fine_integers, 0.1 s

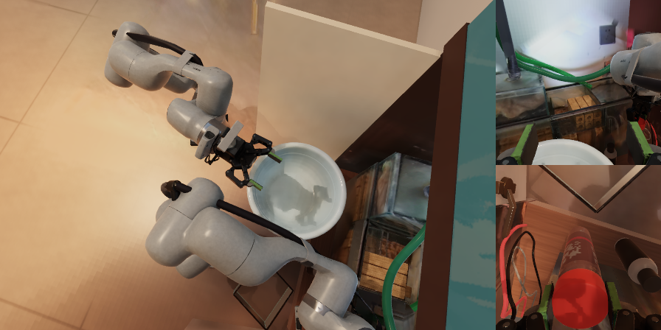R 369 -530 328, -3 -2 -100, 0 100 -2, 53. L 211 -132 631, 80 -61 -3, -61 -80 -2, 88. Camera 137 -314 1310, 1 30 -95, 100 -5 0
36889,-53008,32842,-76,-31132,298,5319,21097,-13193,63079,18751,-6525,18364,8760

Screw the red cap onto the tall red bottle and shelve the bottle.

37468,-53413,31534,-65,-31023,76,1403,21097,-13193,63079,18738,-6540,18370,8735
